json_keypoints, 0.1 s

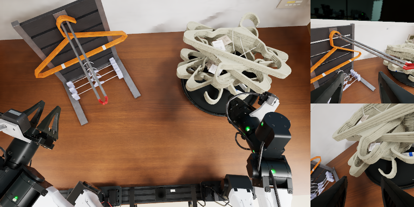R 267 -249 272, 91 8 -40, -19 -78 -59, 46. L 224 281 390, 92 -39 -7, -38 -92 9, 47. Camera 24 13 900, 36 -1 -93, -5 -100 -1
{"right": {"points": [157.6, -258.5, 319.6, 273.5, -222.9, 291.3, 261.0, -274.9, 252.2]}, "left": {"points": [114.0, 326.8, 398.2, 211.7, 249.6, 392.7, 237.2, 311.6, 386.8]}}

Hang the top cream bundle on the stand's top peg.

{"right": {"points": [171.7, -269.8, 349.0, 290.6, -248.0, 320.0, 268.9, -289.1, 273.9]}, "left": {"points": [113.4, 327.1, 402.0, 210.5, 249.3, 397.1, 236.4, 310.2, 392.3]}}
